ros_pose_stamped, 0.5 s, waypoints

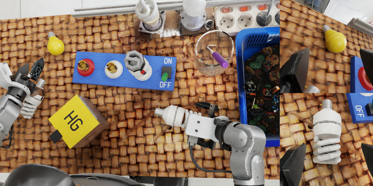R 191 -198 80, 26 64 -72, 96 -21 16, 73. L 345 267 88, 88 -10 -46, 12 -90 43, 67. Camera 145 -202 853, 15 19 -97, 4 -98 -18
right_pose: {position: {x: 0.1914, y: -0.1982, z: 0.0797}, orientation: {x: -0.704, y: -0.604, z: -0.333, w: 0.172}}
right_gripper: {position: 0.0730}
left_pose: {position: {x: 0.3453, y: 0.2671, z: 0.0884}, orientation: {x: 0.837, y: 0.165, z: 0.497, w: 0.158}}
left_gripper: {position: 0.0674}

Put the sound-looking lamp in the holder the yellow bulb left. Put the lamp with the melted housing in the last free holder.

right_pose: {position: {x: 0.1915, y: -0.2007, z: 0.0813}, orientation: {x: -0.705, y: -0.602, z: -0.334, w: 0.171}}
right_gripper: {position: 0.0717}
left_pose: {position: {x: 0.3098, y: 0.2852, z: 0.0910}, orientation: {x: 0.837, y: 0.030, z: 0.517, w: 0.180}}
left_gripper: {position: 0.0685}
